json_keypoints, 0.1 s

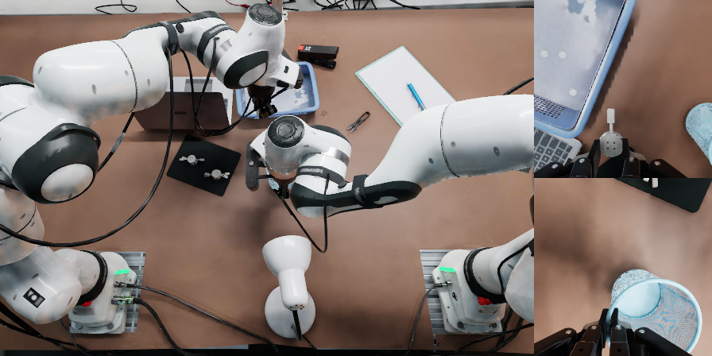R 251 -1 111, 3 1 -100, 100 -1 3, 7. L 460 64 164, -4 7 -100, -87 -50 0, 27. Camera -46 29 1028, 32 2 -95, -1 -100 -2
{"right": {"points": [247.0, -1.5, 231.2, 237.3, -0.8, 110.8, 264.6, -1.0, 111.7]}, "left": {"points": [464.1, 55.6, 283.9, 439.4, 52.1, 164.3, 479.8, 75.3, 164.3]}}

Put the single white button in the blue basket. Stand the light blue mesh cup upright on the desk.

{"right": {"points": [244.4, 13.3, 212.1, 241.3, 13.0, 91.7, 261.2, 12.7, 92.9]}, "left": {"points": [463.4, 55.5, 284.7, 450.1, 58.4, 165.1, 467.8, 68.5, 165.1]}}
